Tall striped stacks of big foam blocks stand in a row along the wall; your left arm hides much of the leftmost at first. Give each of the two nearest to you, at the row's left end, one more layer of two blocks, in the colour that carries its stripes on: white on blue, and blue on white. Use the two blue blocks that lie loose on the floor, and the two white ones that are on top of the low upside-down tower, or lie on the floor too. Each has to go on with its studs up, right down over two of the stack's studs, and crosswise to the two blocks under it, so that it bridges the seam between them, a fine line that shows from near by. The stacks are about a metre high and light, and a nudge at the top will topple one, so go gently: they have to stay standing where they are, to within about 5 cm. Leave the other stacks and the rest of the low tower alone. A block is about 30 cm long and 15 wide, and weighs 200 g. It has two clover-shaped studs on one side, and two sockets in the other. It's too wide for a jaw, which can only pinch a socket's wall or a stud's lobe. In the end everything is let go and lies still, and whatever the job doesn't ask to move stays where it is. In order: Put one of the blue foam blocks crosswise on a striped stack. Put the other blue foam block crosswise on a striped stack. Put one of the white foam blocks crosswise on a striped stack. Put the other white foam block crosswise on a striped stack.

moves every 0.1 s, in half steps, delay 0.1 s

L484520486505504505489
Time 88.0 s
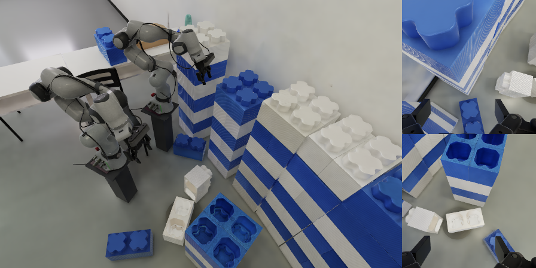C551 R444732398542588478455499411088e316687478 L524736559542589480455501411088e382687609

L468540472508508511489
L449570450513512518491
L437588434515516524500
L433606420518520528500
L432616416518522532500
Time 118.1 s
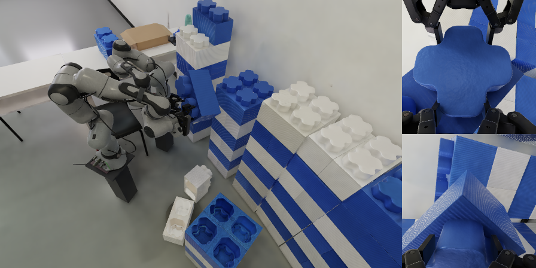C551 R502738488562530573491595469077e358661447 L488743506599510499490594469055e363722610

R440470429
R417460410
R405476392495500507500 L512476511495494507490
R401498382489502512500 L523454519490490513490
R416542386482502517500 L530420530485486522490
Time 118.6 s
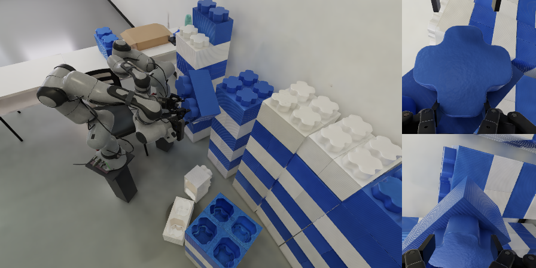C551 R493734474562530572492594468077e348663446 L489742506599511499489594468055e364722610

R435580392477500521500 L535394536480486529490e514452498
R459610403471498526493 L533374538476488533490e519448506
R478630410470498530493 L529364536473490536490
R492642414468496533500 L528360541471496536490
R504650411466496533500 L528358545469498537490
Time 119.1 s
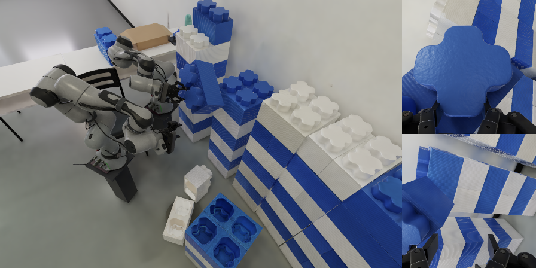C551 R482748456559546567484588455070e343665448 L494723512595530502474585454055e366715612

R513656405464496531500 L531354552465502537490
R521656400462494529500 L534354556463502537490
R523658400462492529500 L534354558461504538490
R523660400462492529500 L532358558459506540490
R523660400464490529500 L529360551459508540490
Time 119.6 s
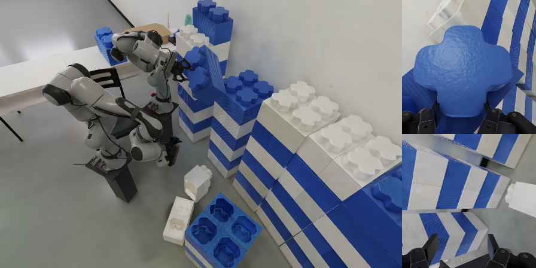C551 R481773443548566558472574439070e362661446 L499696523587548491457565438054e371708616

R523660400464490529500 L528358547459508538490
R523662400463490527500 L523354535460506536490
R521662400463488527500 L518350526464504533490
R519662403465488525500 L506344517468500531490
R519664405465488525500 L501340510472496530490
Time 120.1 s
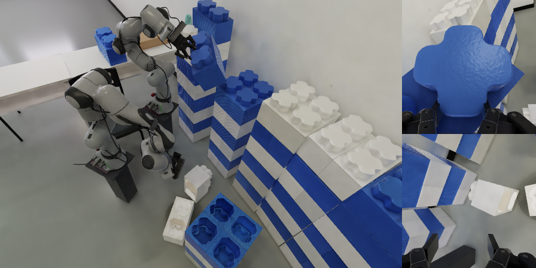C551 R481799429535582546465557426070e387662442 L501670535577559475445539426054e378699619

R520664407467486525500 L494340513477492527490
R520666409467486525500 L492338519479488527490
R520666411467486523500 L492352543481484527490
R519666413468486520500 L493364566483480526490
R517668415468486518500 L497396597485478526490
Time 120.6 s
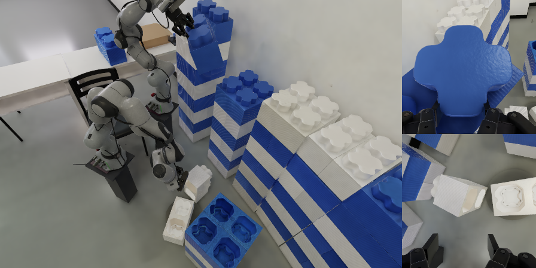C551 R481826415521592533464539415070e411672438 L497644543570565471446523419054e385687615

R517668415470486518500 L500422619487476526490
R517668417470486516500 L504450633489476526490
R515670419472488516500 L505468643491478525490
R516672423474488514500 L508482646495478523490
R514672425475488511500 L508490650497478521490
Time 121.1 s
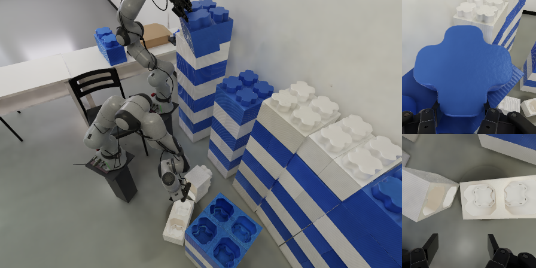C551 R479852403509598519466521408070e432690434 L493634567564573476455511411054e390682612

R515674429475488509500 L508498652498478518490
R515676431477488507500 L508504652498480518490
R516678439479488507500 L506510653500480518490
R517680445480490505500 L506514653500480518490
R518678455484492502500 L504516647500480518490
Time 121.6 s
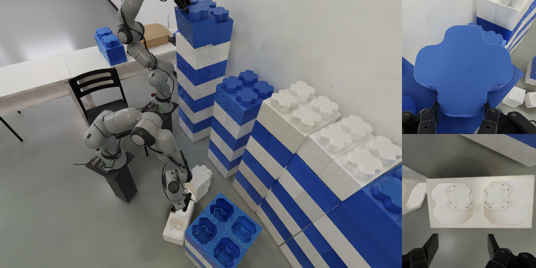C551 R477879392500600507471507405070e444714430 L491636597558580483466504406054e391681613

R520676465486494500500 L503518643498480518490
R521660475490496497500 L503516627498482516490
R524646481493498495500 L505514612500484514490
R526604486495500495500 L510506573501488510490e524474483
R527566488495502495500 L513498539503494508490e521476479
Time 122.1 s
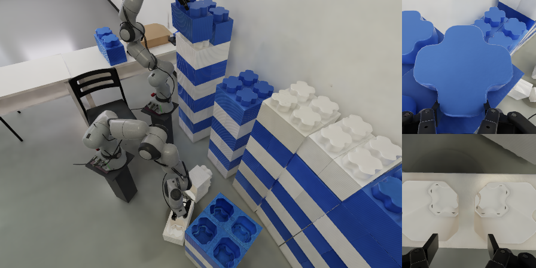C551 R476905388497600502475501403070e449737427 L489641622552584487476500403054e393681615

R527536490495504495500 L514492514503496506490
R527518492495504495500 L517490504503496504490
R524512495497504494500 L516490502
R518512496497504496500 L516492500
R510514499 L514492500
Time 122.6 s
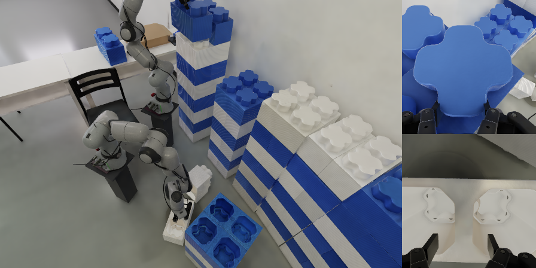C551 R479910387499600501475501403070e449744426 L489642625551585489478500402054e394679614

R504512499 L510494499
R500510500 L506496499
R500504500
hold
L496502499
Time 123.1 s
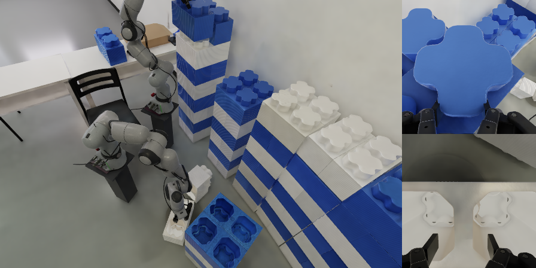C551 R479912387500600500474500403070e448746425 L491641625550586490479501402054e396677612

R500496502 L496502499
L497504496
L497504496
L498504498
L498504498
L498504498
L498504498
L500504498
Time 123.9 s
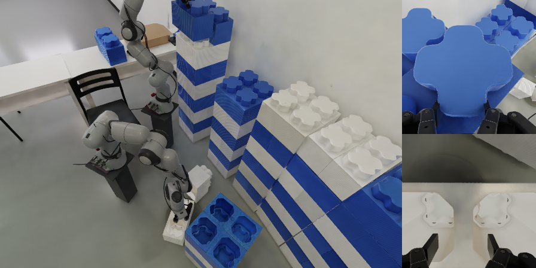C551 R480912387500600500474500403070e448746425 L490640625550586489478500402054e396678612

L500504498
L502504498
hold
hold
hold
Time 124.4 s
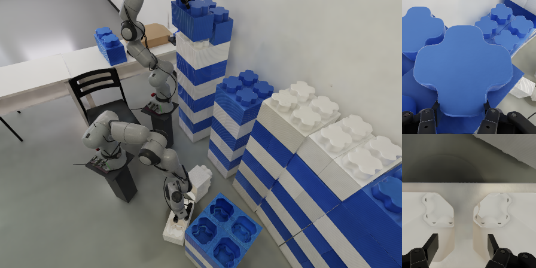C551 R480912387500600500474500403070e448746425 L490641625550586489478500402054e395678613

hold
hold
L502496500
hold
hold
hold
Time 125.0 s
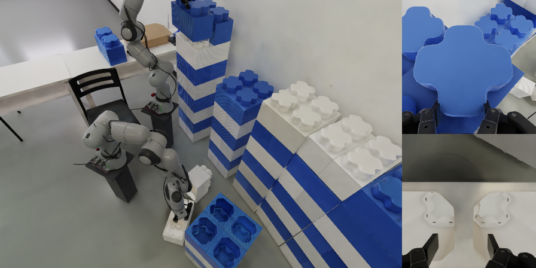C551 R480911387500600500474500403070e448746425 L490641625550586489478500402054e395678613

hold
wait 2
R504518497 L511502507
R510536497500500498500 L520508511
R510548497 L529514518498498502490
R510562497 L533520524
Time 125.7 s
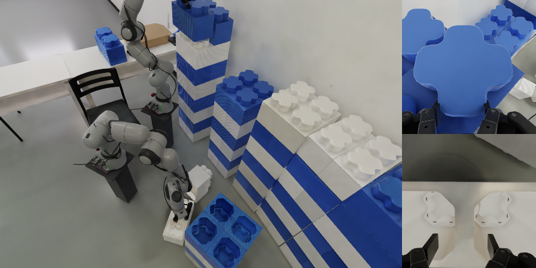C551 R480912387500600501474500403070e448746425 L491641625551586489478500402054e395678613

R509568493 L529522522
R509570491 L520522515
R511568490 L513520510
R511566490 L509520509
R513560488 L505524509
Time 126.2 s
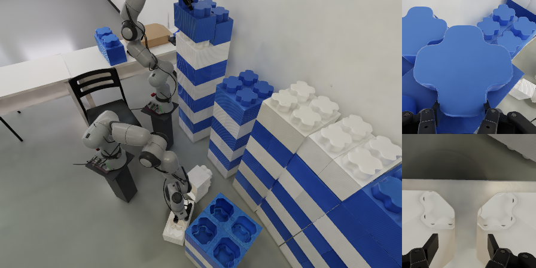C551 R479919388499600501475500403070e447753425 L495644627550586488479499402054e395678613

R513556488 L501530510
R511546488 L502534512
R509536489 L500538512
R508528487502504498460 L500540512
R508520487502504498460 L500540512
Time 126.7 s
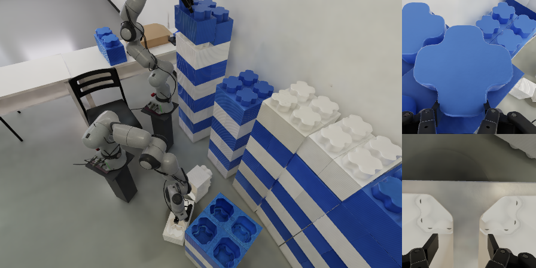C551 R480924388500600500475500403069e447758425 L495648627550586488478499402054e393680614

R506518487502504498460 L499532510
R505518489502504498460 L499526506
R505520493502502498460 L499518506
R505520493502502498461 L499514506
R505520495502502498470 L501512506
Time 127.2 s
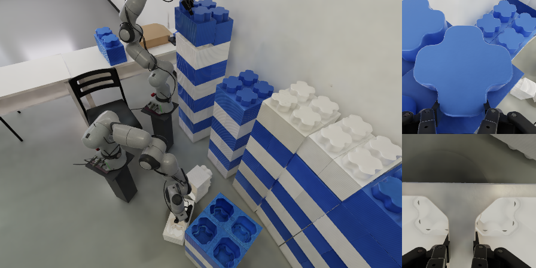C551 R480924387500600500475500403028e446758425 L495651627550586488478500403054e390683615

R505520495502502498473 L501510506
R505520495502502498474 L499510506
R503520496500502498474 L499506506
R503520496 L499502506
R503520496 L499500504
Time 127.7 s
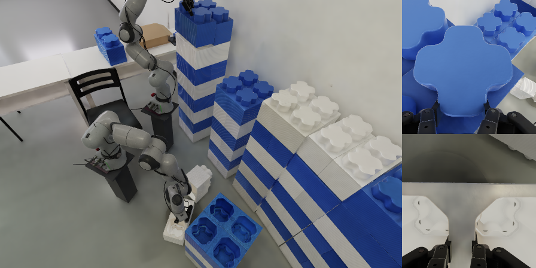C551 R480924387501600501475501403026e446758424 L495652628549586488479499402054e390683615

R503520496
R501520496
R501520496
R501520496
R501488496 L500512500
R501458496 L500524500
R500414498502504500490 L498532498502502498490
R496370499504504499490 L498536498
R492332501508508499490 L498530498
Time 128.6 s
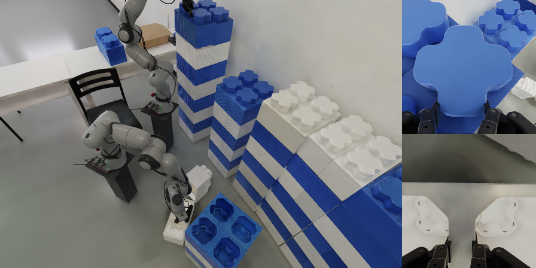C551 R481921387501600501474501403026e446755423 L495655628549586489479500402054e389684615

R486308504514510496490 L498524498
R481296507520512495490 L500514498
R477294509523514493490 L500508498
R478294513527514490490 L499508496500502500521
R482298519531514488490 L499506496500502500521
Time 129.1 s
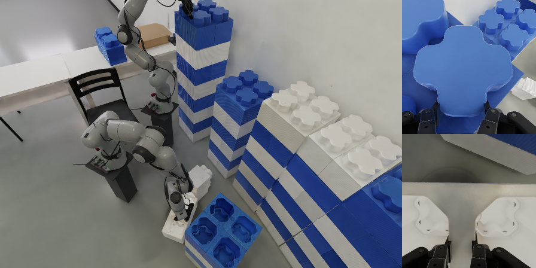C551 R483893383505600507466508406026e444729418 L495658628550586489479500402054e386687616

R490300528534512483490 L499506496500502500521
R495302535534512481490 L499506496500502500514
R502306546535512477490 L484480500500500500505
R507308555537512475490 L470454504
R515314569538512471490 L449420509
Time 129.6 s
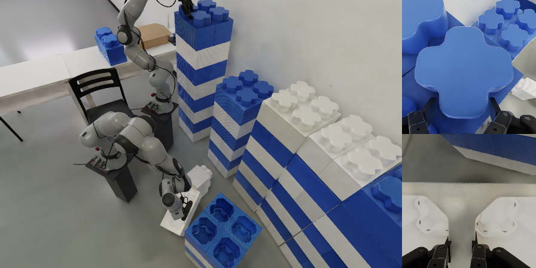C551 R485862385516596525459529413026e431702413 L495658628551585489479500402074e386687616

R520318574538512471490 L431396511
R523322582540512468490 L443382481497504506500
R525326583540510466490 L465378448493506511500
R530328587540510464490 L507398402490508515500
R532330587539510462490 L543420369486510518500
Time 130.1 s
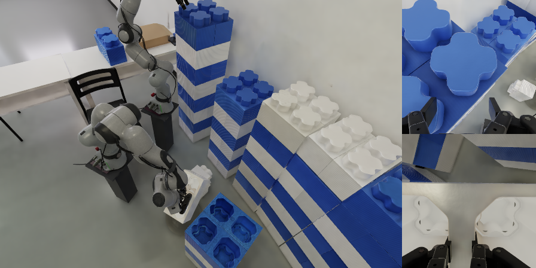C551 R492833396534583545460556427026e416684414 L484642628553584488479499402074e390682613

R532332587539510462490 L567448350483508521500
R534334588539510460490 L574468345481508523500
R534334586539510460490 L572484347479508523500
R536334586537510459490 L567492352479508523500
R538334586537508459490 L567500352479508521500
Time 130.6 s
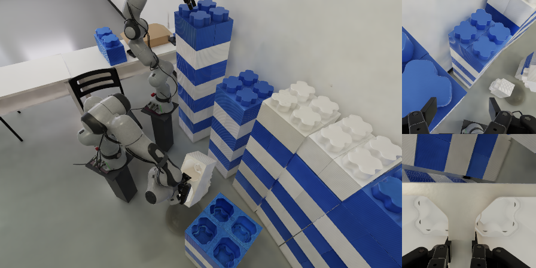C551 R499806411552560561471580447026e405675418 L497636602544587478476488404074e403671608

R538334584537508457490 L569502353478506519500
R537334582538508454490 L571510351478506519500
R537334580538510454490 L571518349478506519500
R537334578538510453490 L569526350479506521500
R536334576536510453490 L567532350479506521500
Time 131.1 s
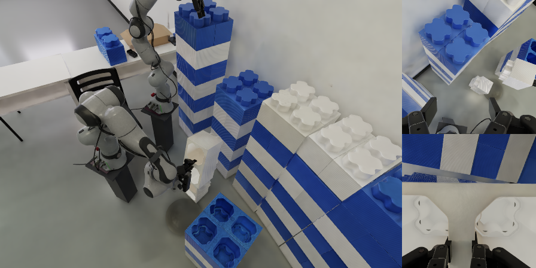C551 R507779426565529571491595469026e399669424 L511639577533588467475474407074e413666604

R534332574536510451490 L565536350479506521500
R532332570536510451490 L562538348479506521500
R529330569536510451490 L560540349477506523500
R527332567535510449490 L558542349477504523500
R525332567535512449490 L556544349477504523500
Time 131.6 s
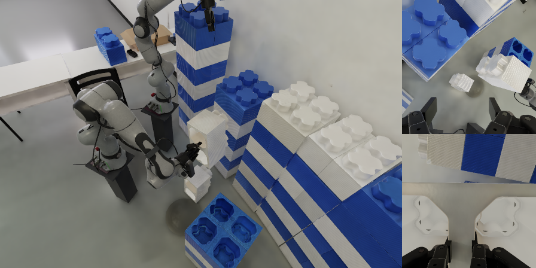C551 R515752440570493571517598493026e397667429 L524647551522587455477460411074e422663600

R525332567534512449490 L554544349477504523500
R521332568533512447490 L552546348477504523500
R519332566533510447490 L550546348477504523500
R513334563531510447490 L548546350477502523500
R510340559532512449490 L545546355477502523500
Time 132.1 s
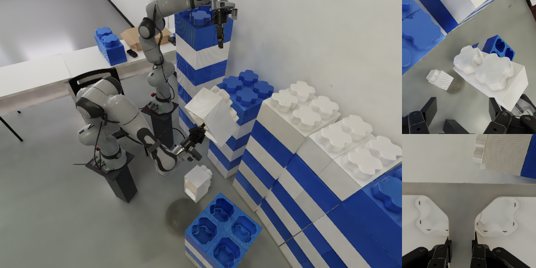C551 R520724453564457564545588513026e397666433 L536657526510582444482446418074e432661595

R507354550528512454490 L537540368481502521500
R506368544524512456490 L531534383482500519500
R503406524516510470490 L515516417487500512500
R503438506509508481490 L503502447491500507500
R503462494506508487490 L492490471493502505500
